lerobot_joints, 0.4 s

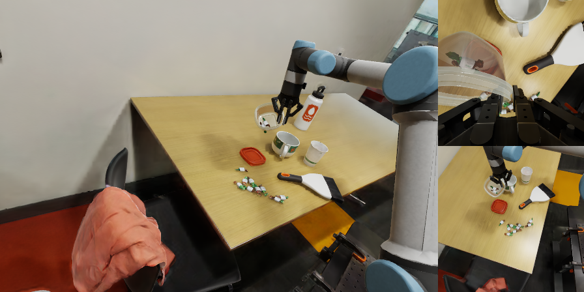R joints -216 -52 68 -94 -94 39, 623 -310 230, -21 7 -98, -94 -28 18, 14. Camera 296 644 661, 42 -71 -56, -71 -64 29
{"j1.pos": -216.2, "j2.pos": -52.1, "j3.pos": 67.5, "j4.pos": -93.6, "j5.pos": -93.9, "j6.pos": 38.6, "grip.pos": 16}

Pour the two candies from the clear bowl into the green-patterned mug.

{"j1.pos": -217.0, "j2.pos": -54.7, "j3.pos": 69.5, "j4.pos": -99.5, "j5.pos": -98.3, "j6.pos": 42.9, "grip.pos": 0}
